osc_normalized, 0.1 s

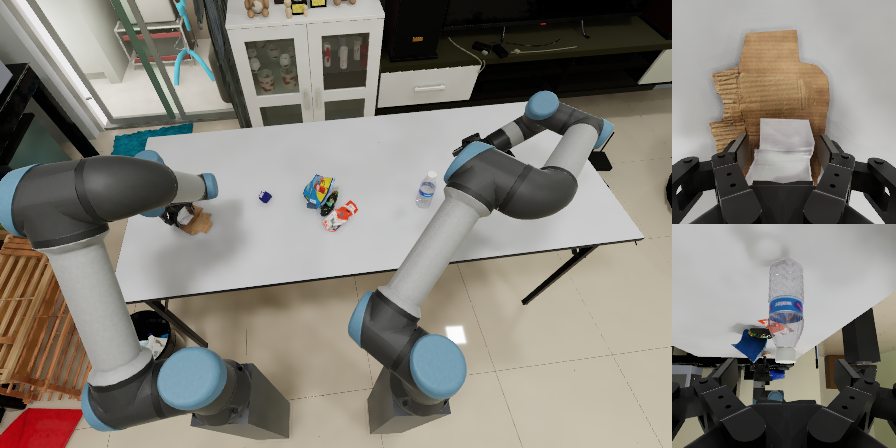R 652 -484 946, -20 84 -50, -97 -23 0, 85. L 593 482 785, 0 -1 -100, -86 51 -1, 62. Camera -147 -41 1812, 55 -2 -83, -4 -100 -1

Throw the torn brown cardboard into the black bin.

[0.000, 0.000, 0.000, 0.000, 0.000, 0.000, -0.99, -0.001, 0.000, 0.009, 0.000, 0.000, 0.000, 0.52]
